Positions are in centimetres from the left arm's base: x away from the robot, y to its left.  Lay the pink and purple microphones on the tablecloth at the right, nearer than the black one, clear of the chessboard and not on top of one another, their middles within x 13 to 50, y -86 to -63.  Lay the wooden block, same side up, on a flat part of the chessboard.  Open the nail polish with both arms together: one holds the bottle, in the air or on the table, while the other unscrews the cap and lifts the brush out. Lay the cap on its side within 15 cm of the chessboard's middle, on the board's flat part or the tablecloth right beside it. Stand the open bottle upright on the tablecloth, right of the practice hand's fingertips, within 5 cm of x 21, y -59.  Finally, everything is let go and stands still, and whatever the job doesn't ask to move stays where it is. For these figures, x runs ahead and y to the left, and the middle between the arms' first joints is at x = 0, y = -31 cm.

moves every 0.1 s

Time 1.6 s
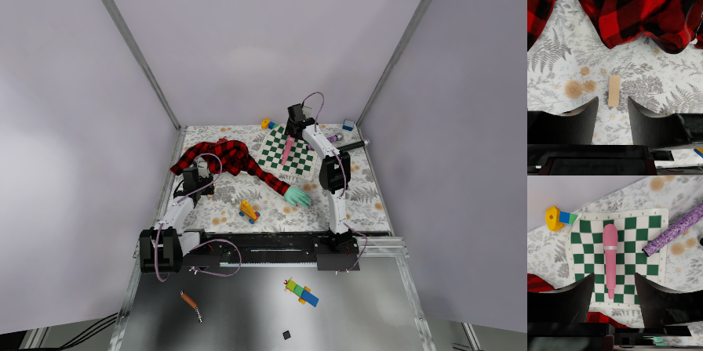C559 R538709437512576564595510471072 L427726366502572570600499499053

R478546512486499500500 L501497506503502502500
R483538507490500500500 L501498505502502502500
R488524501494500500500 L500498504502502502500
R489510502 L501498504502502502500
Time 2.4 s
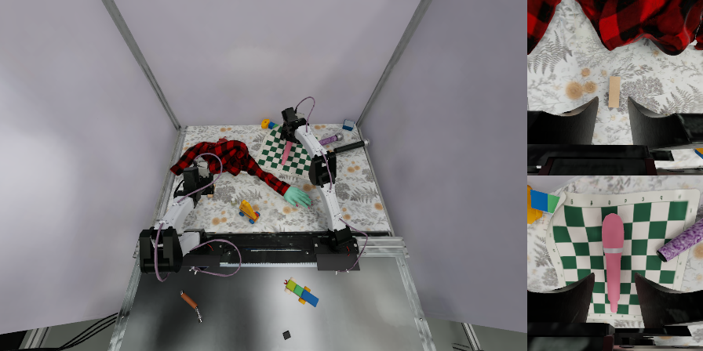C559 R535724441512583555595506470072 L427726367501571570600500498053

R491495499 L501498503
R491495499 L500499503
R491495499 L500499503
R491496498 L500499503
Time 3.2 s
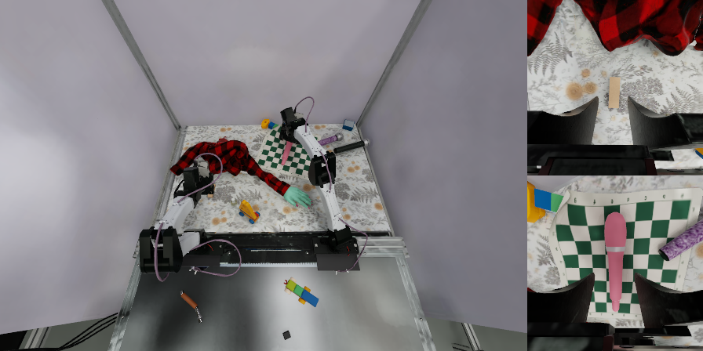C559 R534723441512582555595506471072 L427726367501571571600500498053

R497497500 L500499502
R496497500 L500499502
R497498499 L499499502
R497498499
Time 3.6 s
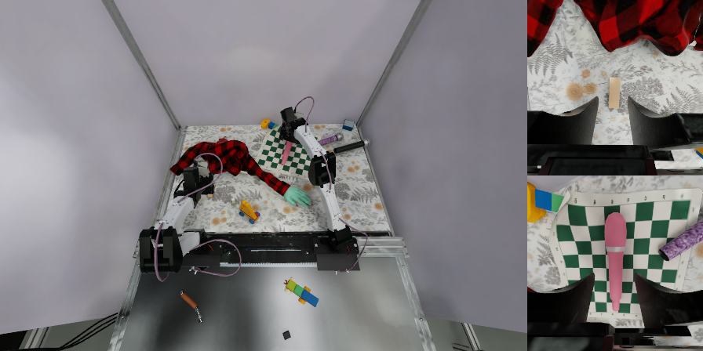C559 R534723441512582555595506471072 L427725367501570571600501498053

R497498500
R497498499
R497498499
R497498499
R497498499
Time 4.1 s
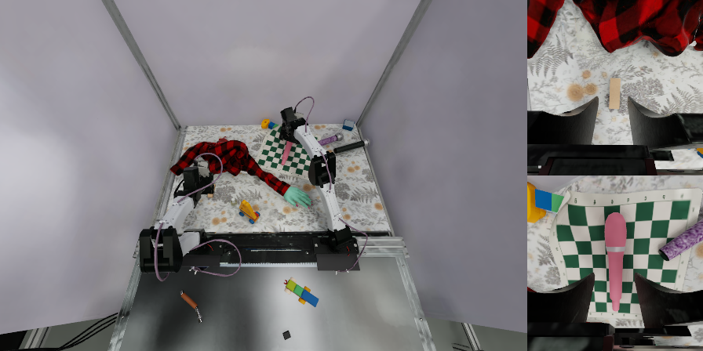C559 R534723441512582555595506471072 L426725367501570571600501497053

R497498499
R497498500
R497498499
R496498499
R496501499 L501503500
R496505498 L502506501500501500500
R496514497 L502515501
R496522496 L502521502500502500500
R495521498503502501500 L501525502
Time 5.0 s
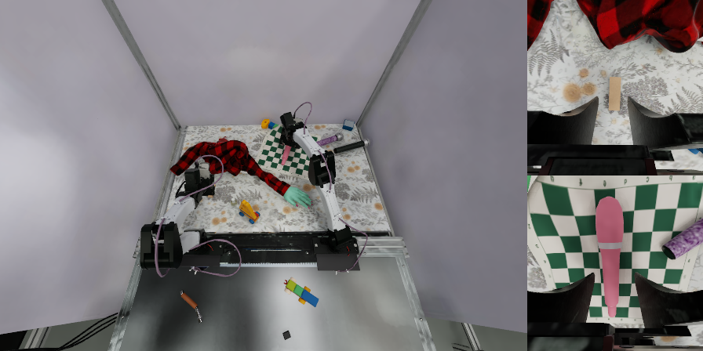C559 R535734438514586550595502470072 L426731367501572570600501497053

R492512503507502503500 L502524504
R491499509510501504500 L502518506503502500500
R491492512511501504500 L502513508504502500500
R492493511509501503500 L501505508505501500500
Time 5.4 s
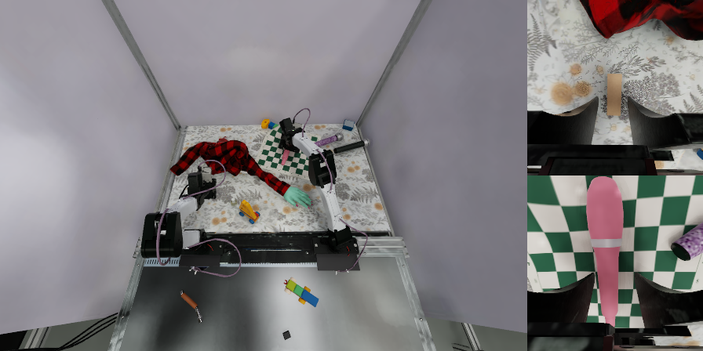C559 R534739438514585552595503470072 L427739366502573569600502495053

R493495508507501503500 L501501507504501499500
R493496505505501502500 L502498506504501499500
R494496503503501502500 L501498504
R494496502503501502500 L502499502
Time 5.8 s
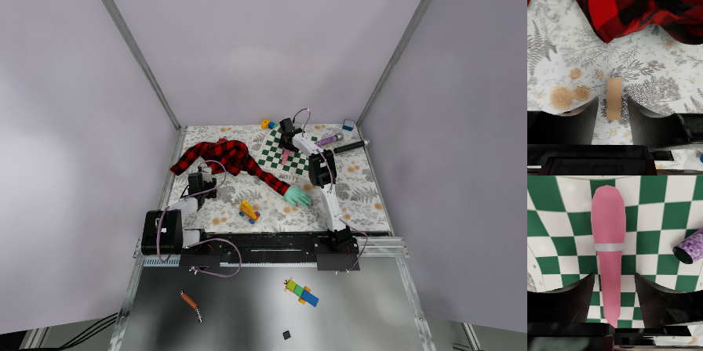C559 R534739439513583554595505469072 L427739368502570571600502495053

R495496501
R495497501
R495497501
R495497501 L502501499
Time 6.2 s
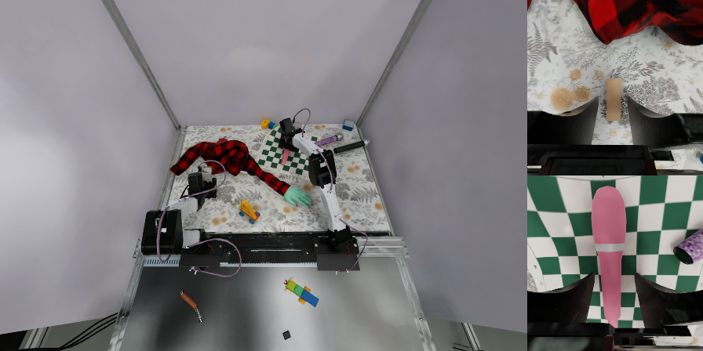C559 R534739439513583554595505469072 L427739368503570572600502495053

R495497500
R495497500
R495497500
R495497500
R495497500
R495497500
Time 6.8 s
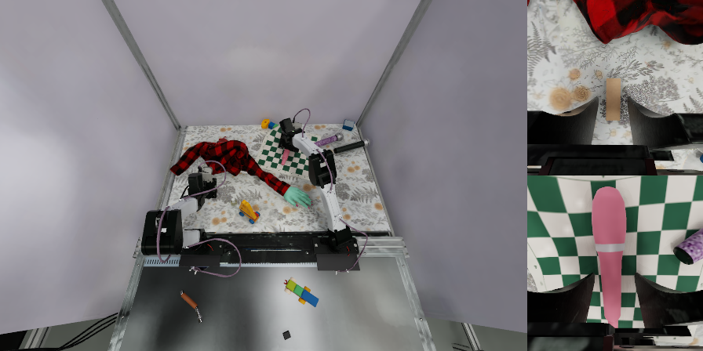C559 R534739439513583555595505469072 L427739368503570572600501494053

R496497500
R496497500
R496497500
R496497500
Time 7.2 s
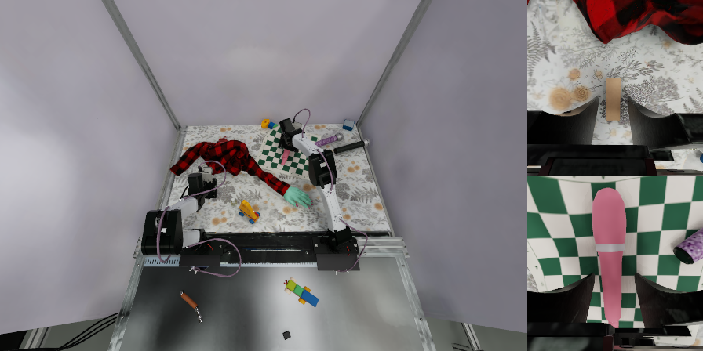C559 R534738439513582555595506469072 L427739368503570571600501494053

R496497500
R496497499
R496497499
R497498499
R497498499
R497497499
R497498499
R497498499
R497497499500499500460 L500500500500500500460
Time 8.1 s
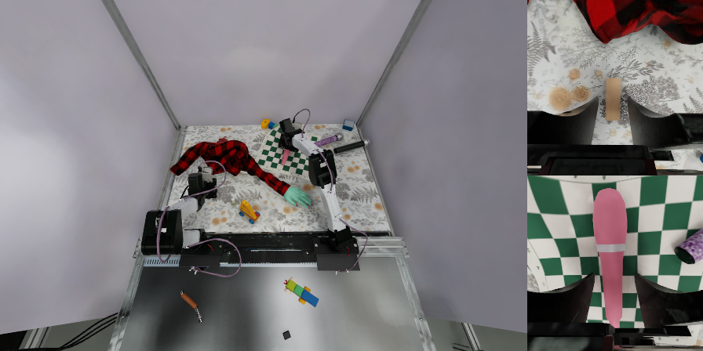C559 R533738439513582556595507468067 L427739368503570571600501494048

R497498499500499500460 L500500500500500500460
R498497499500499500460 L500500500500500500460
R500497499500499500465 L500500500500500500477
R500497499500499500466 L500499500500500500477
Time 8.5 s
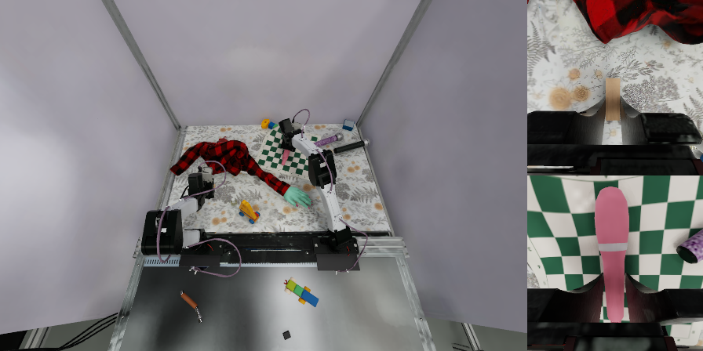C559 R533738439512582556595507469036 L427739368503570571600501494024

R500497500500499500466 L500500500500500500477
R501493499 L500495500
R502488499 L500491500
R505477498 L502477502
R508465496 L504463503
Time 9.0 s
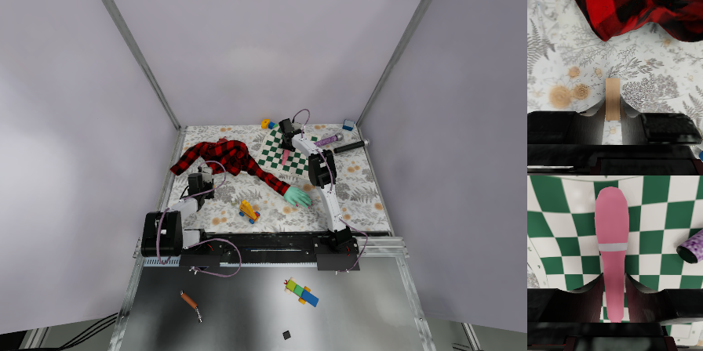C559 R533738439512582556595507469036 L427738367503571571600501494024

R517448491500502500490 L511442510501501500490
R527432486500504500490 L517428515501502500490
R544421480502509500490 L525422516499503500490
R557416475504512500490 L528423513496503500490
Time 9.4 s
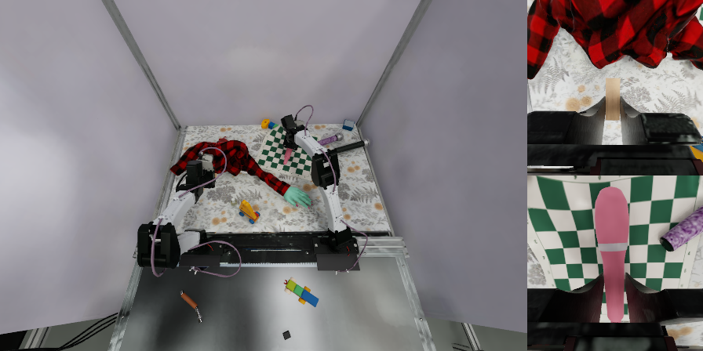C559 R537728434513584553594506467036 L434716374509566575599501487024

R574431465504517500490 L532428512494503501490
R583449458502520499490 L534434512493502501490
R586471453501522498490 L541451516492503502490
R586482456502523498490 L546464519493504502490
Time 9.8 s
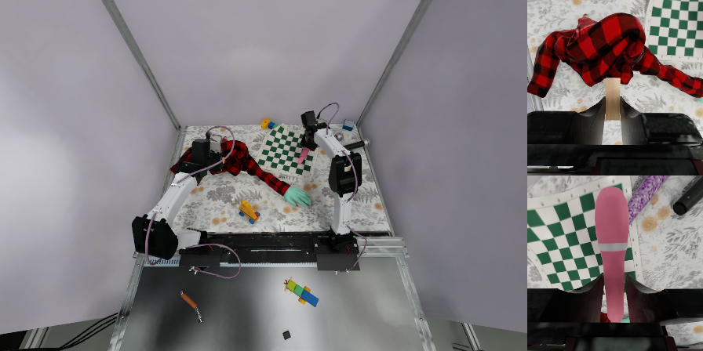C559 R560715420521585548587507450036 L448694382516567573598501478024

R584491459504522497490 L555480526494505502490
R582494463506522497490 L562489532496506502490
R575504470507520497490 L567493539498507501490
R570514474508519496490 L570492543499508501490
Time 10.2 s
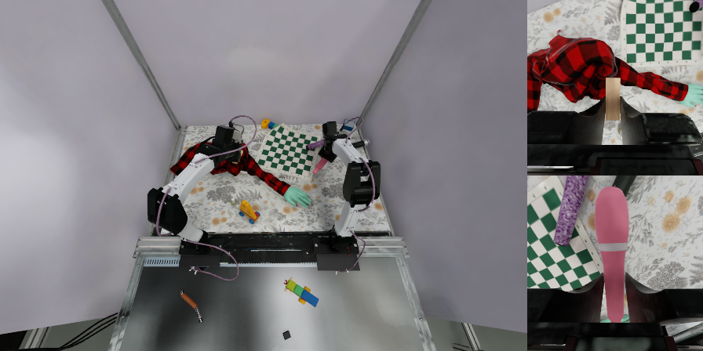C559 R583720405531586541574505433036 L469693393523571566594501466025

R556526484507515496490 L570491545501508500490
R544535490507511496490 L570490545502508500490
R528530502508507496490 L565502540502508500490
R520526510509504496490 L561513536501508500490
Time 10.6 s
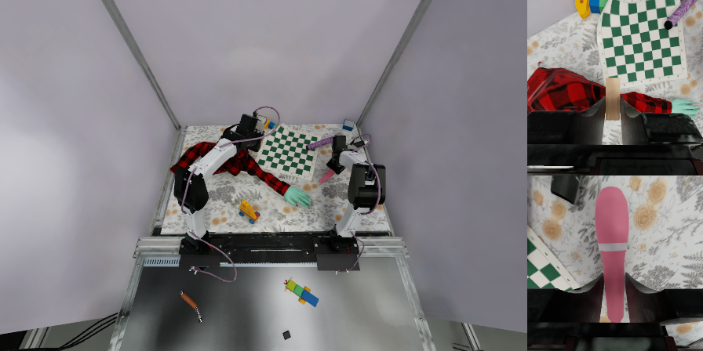C559 R594733397536586537567505426036 L492695408531571564590501456025

R515516515508503496490 L552534529500507500490
R513514515506502496490 L547547527501507501490
R512510511504502496490 L543556525502507500490
R512506507502502496490 L543555527504508498490
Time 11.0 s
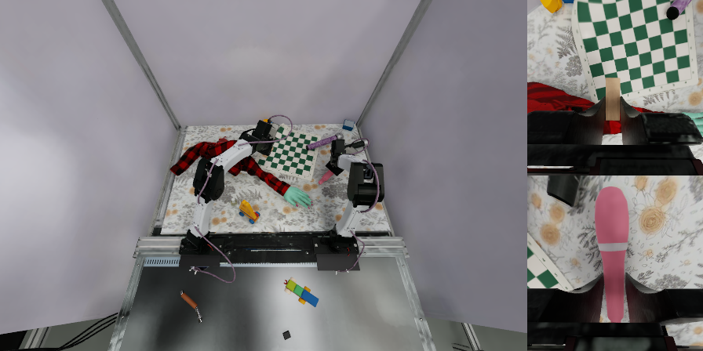C559 R595738400536584541567508426036 L504717414532576557587501450025

R512503505502502497490 L539547526507507496490
R512501504501502497490 L534540525508506495490
R512501503500502497490 L526526521509504495490
R511501502500502497490 L520521516508503496490
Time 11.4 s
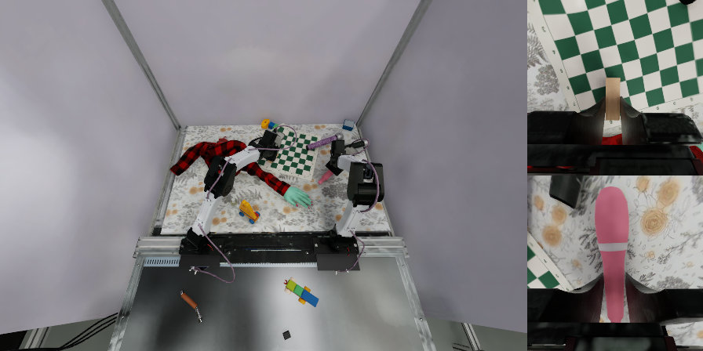C559 R595738400536583543567509426036 L511734419536574557584501446025

R511501502500502497490 L513514510507502497490
R511501502499502497490 L509512506505501498490
R511501501499502497490 L506508503503501499490
R511501501499502497490 L506505503503501499490
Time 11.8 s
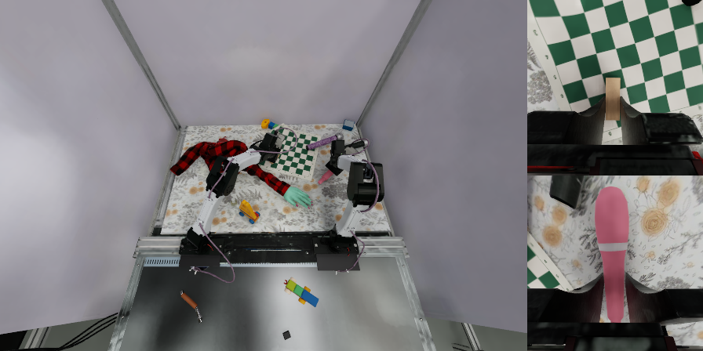C559 R595738401536583543567509426036 L513738421537571559584501446025

R511501501499502497490 L505503502
R511500501499502497490 L504503500
R511500501499502497490 L504503500
R510500502499502497490 L503503499
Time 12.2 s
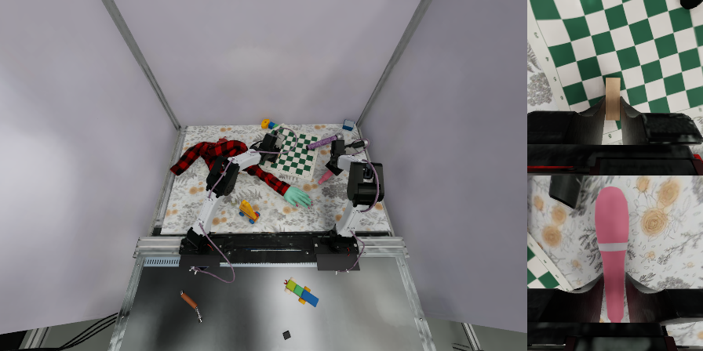C559 R595738401536583543567509426036 L513738421538570560584501446025

R509500502499502497490 L503503499
R509500502499502497490 L503502499
R509500502499502497490 L503502499
R509500502499502497490 L503502499
R509500502499502497490 L503503499
R508499502 L503502499
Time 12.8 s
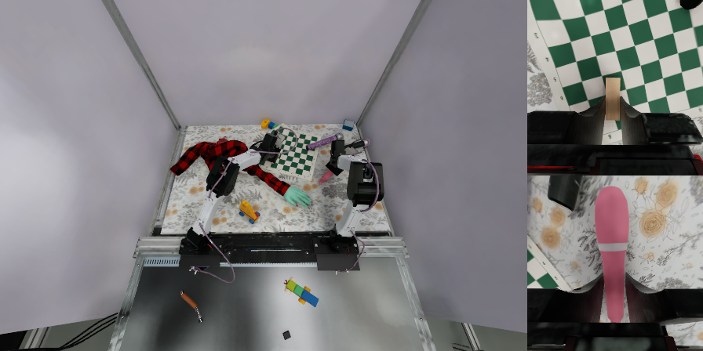C559 R596739401537582543566509425036 L513738421538570560584501446025

R507499501 L503502499
R506499501 L502502498
R506499501 L502502499
R506499501 L502503499
R506498501 L502502499
R506498501 L502502499
R506498501 L502502499
R506498501 L502502499
R505498501 L502502499
R505498501 L502502499
R505498501 L501502499
R505498501 L500502499
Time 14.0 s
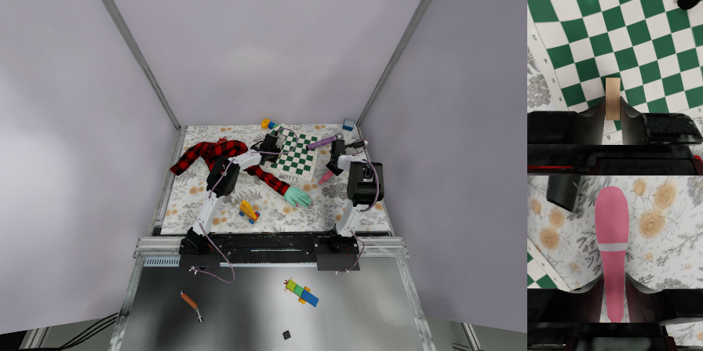C559 R596739401538582542566508425036 L514738421539570560584501445025

R505498501 L499502499
R505498501 L499502499
R504498501 L499502499
R502498501 L499502499
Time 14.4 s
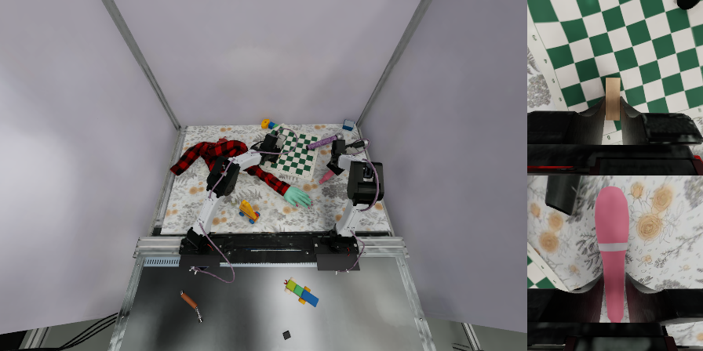C559 R597739401539582542565508424035 L514738421539570560584501445025

R500499500500499499524 L499502499499500501522
R500499500500499500524 L499502499499500501522
R500499500500499500523 L499502499499500501521
hold
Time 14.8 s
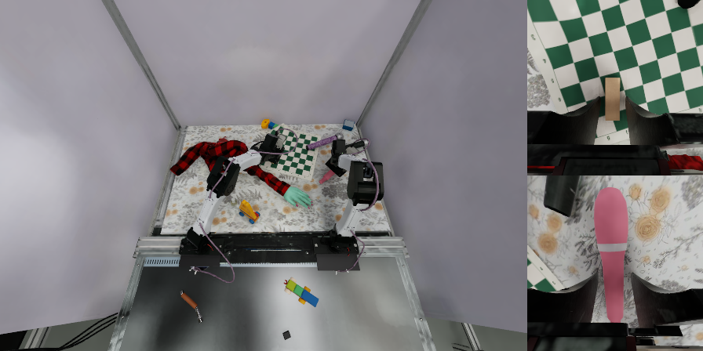C559 R598739401540582541565507424058 L514739421538570560584501445045

R498499500
R498499500
R498499500
R498494500 L499496500
R497490501 L499491500
R497478504501499500500 L497479497498498501500
R497467507502500501500 L495467495498497500500
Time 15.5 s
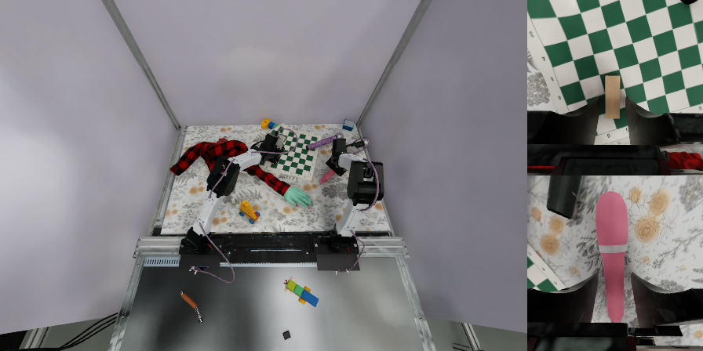C559 R598737402540582541564507424058 L514739420537572558583502445045

R495456520504503502507 L487451485495492499500
R493448531506506503507 L480434476493487498500
R488449550509511505510 L467424461489479497500
R483461560509514507506 L458418451487472496500
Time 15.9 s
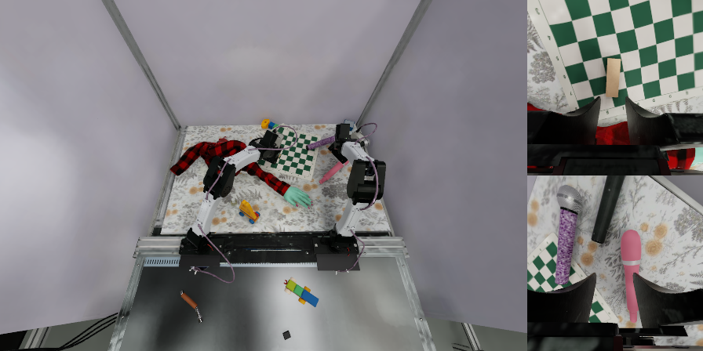C559 R599719416542577547559516421067 L509729412531579553588498452045

R478481565506516510505 L447433439482466497500
R475493565505518511500 L439457429477463499500
R478500558504517510500 L433481422473460500500
R481502551504516509500 L429494418470459502500
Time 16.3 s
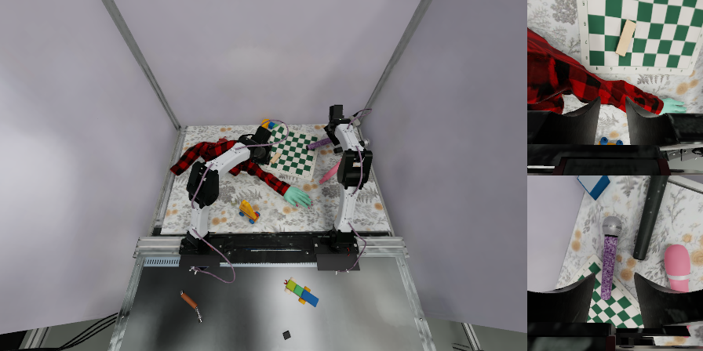C559 R595714442543576549545529416070 L495716393517588543598491480045

R485512533502512507500 L428495418470457502500
R488520521499509506500 L430490420472456501500
R490524505496505504500 L428485422473455501500
R490520502497502503500 L429484421473456501500
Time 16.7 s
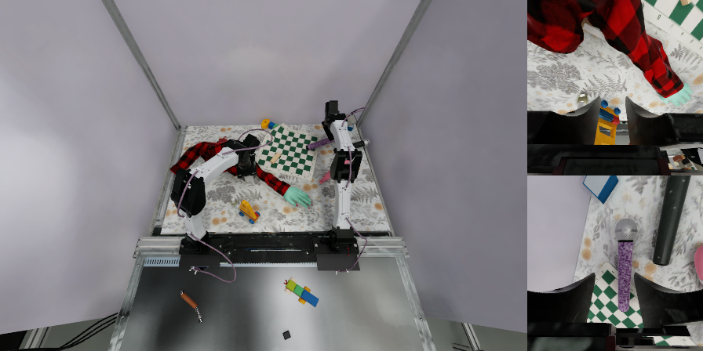C559 R594718451544576547536533413070 L477714370502598521598494519045

R490513497497501502500 L438487426475460500500
R490504498 L446493431477464500500
R490503498 L461504446482472500500
R490503499 L472511459486479500500
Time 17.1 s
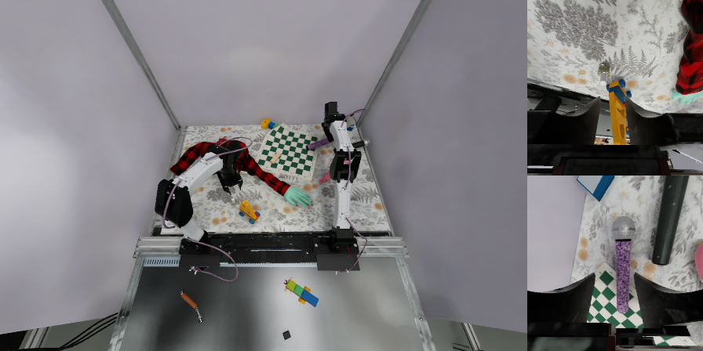C559 R594720451544577546535532412070 L463713353497600501588502547045

R490502499 L484513475491486500500
R490502499 L491512485495490500500
R490502499 L494505493499493499500
R490502499 L496501497501494499500
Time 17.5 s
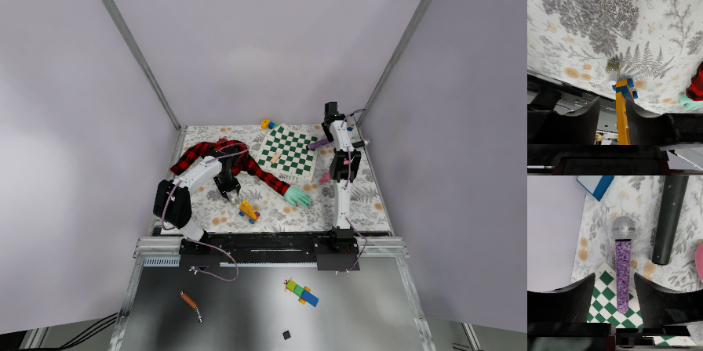C559 R594720451544577545535532412070 L461717349497600494585506552045

R490502499 L496498498501494499500
R490502499 L496497498501494499500
R490502499 L495497497501494499500
R490502499 L495497497501495499500
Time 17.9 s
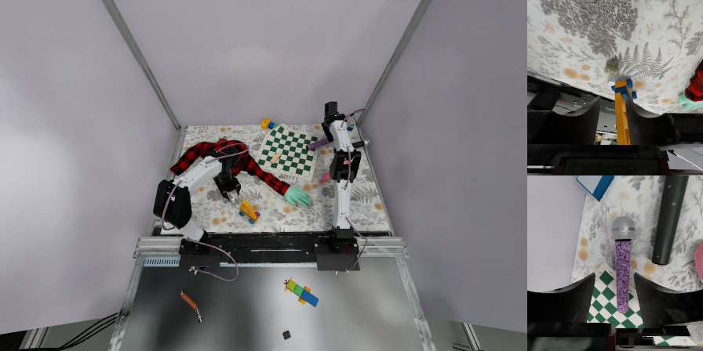C559 R594720451544577545535532412070 L461718349497600495585505552045

R490502499 L495497497500495500500
R490502499 L494497497500495500500
R490502499 L494496497500495500500
R490502499 L494496497500495500500
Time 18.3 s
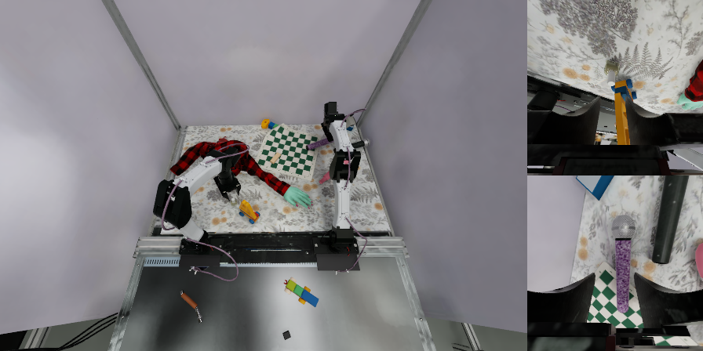C559 R593720451544577545535532412070 L461718349497600495585505552045

R492502499 L494496497500495500500
R495502499 L494496497500495500500
R499502499 L494496497500495500500
R500502499 L495496496500495500500
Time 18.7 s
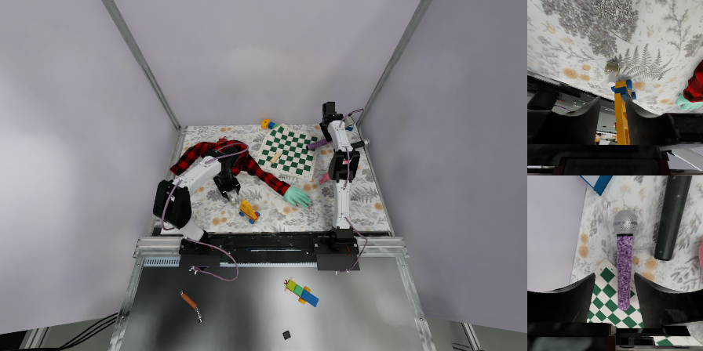C559 R591720451544578546535532412070 L460717349498600495584505554045

R500502499 L496497496500497500500
R500502499 L498499496
L498501496
R500502499 L498501496
R500502499 L498501496
R500502499 L498501496
R500502499 L498501496
L498501496
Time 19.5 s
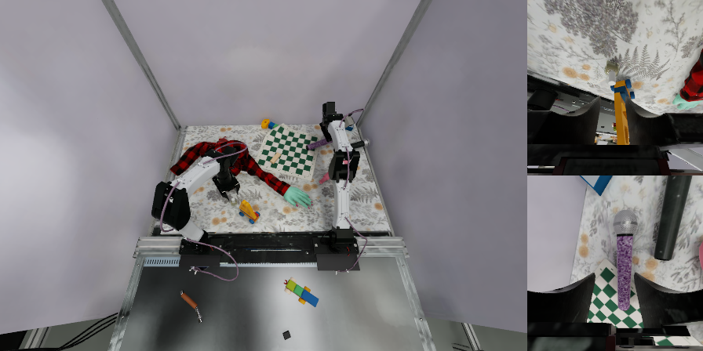C559 R591720451544578546535532412070 L460717349498600496583504556045

R500502499 L498501496
R500502499 L499501497
hold
hold
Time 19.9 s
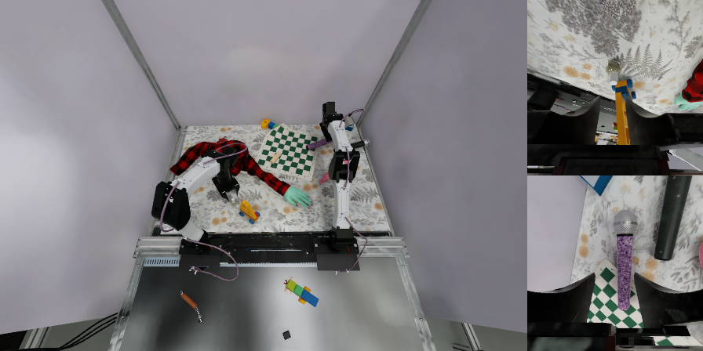C559 R591720451544578546535532412070 L460717349498600495583505556045

hold
R500505498 L500503500500501500500
R500508498 L500506499500503500500
R500515497 L500513500501505500500
R500513501503501500500 L501518501501507499500
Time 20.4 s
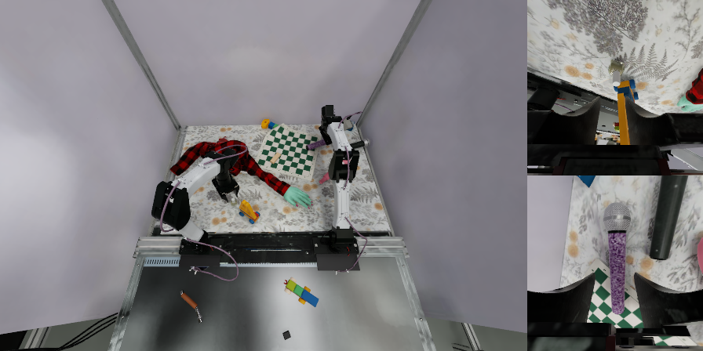C559 R591728448544580540535526410070 L459719347497600493583507555045

R500511504506501500500 L502523503502508499500
R501503508508501500500 L504526506503508499500
R500493512511501500500 L504525508503507498500
R500485515512500500500 L505523508502506499500
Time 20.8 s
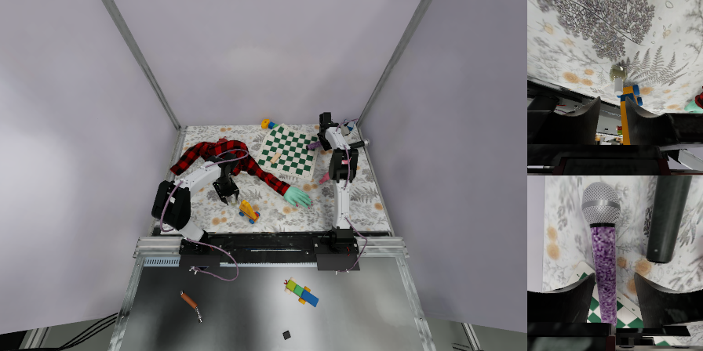C559 R592737446544581539534525409070 L458725346497600493585506553045

R500487512510500500500 L505518508502505499500
R500489511508500500500 L505514508502504499500
R500489509506500500500 L504510506501504499500
R500490507505500500500 L503507505501504499500
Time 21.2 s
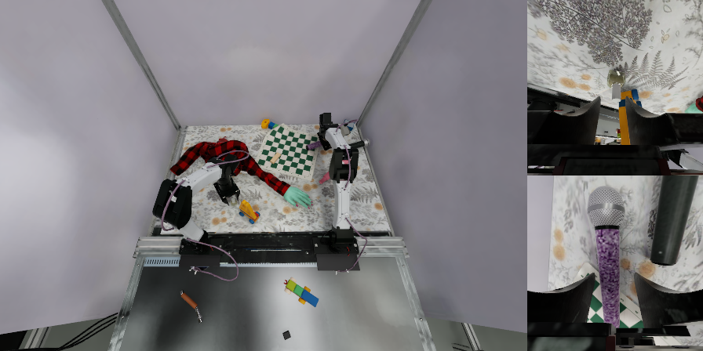C559 R592736448544579542534528410070 L459728347497600495585505552045

R500490506505500500500 L503506504500504500500
R500490506504500500500 L502506503500504500500
R500490505504500500500 L502506503500504500500
R500490505504500500500 L502506503500504500500
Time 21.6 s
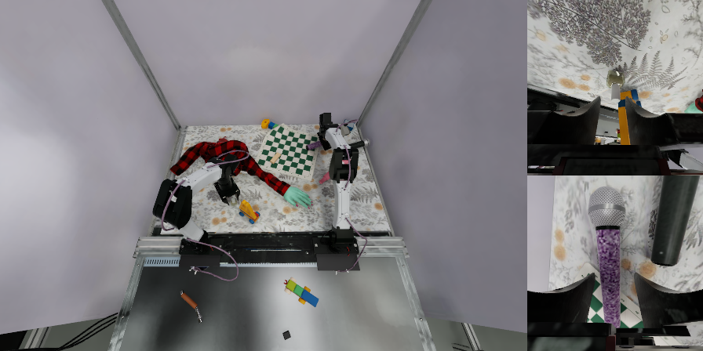C559 R592736448544579542534529411070 L459728347498600495585504552045

R500490505504500500500 L502506503500504500500
R500490505504500500500 L502506503500504500500
R500490505504500500500 L502506503500504500500
R500490505504500500500 L502505502500503500500
R500491504504500500500 L502504501
